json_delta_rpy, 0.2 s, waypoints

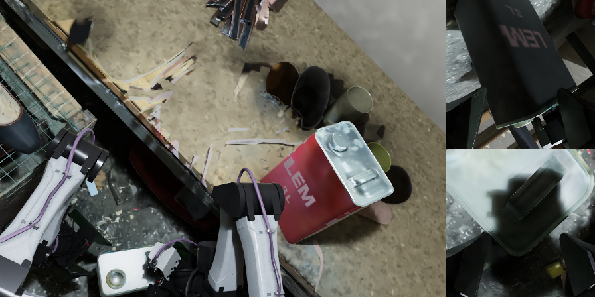R 185 -119 -296, 23 52 -82, 95 -30 7, 86. L 198 59 -321, 25 -66 -71, 78 -30 55, 86. Camera -70 177 870, 47 -27 -84, 17 -90 39

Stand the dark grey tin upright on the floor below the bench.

{"right": {"position": {"x": 2.5, "y": 4.7, "z": 36.2}, "rotation": {"roll": -1.0, "pitch": 0.4, "yaw": -1.6}, "grip": 1.00}, "left": {"position": {"x": 12.7, "y": -2.8, "z": 43.2}, "rotation": {"roll": -1.0, "pitch": -2.5, "yaw": -0.5}, "grip": 1.00}}
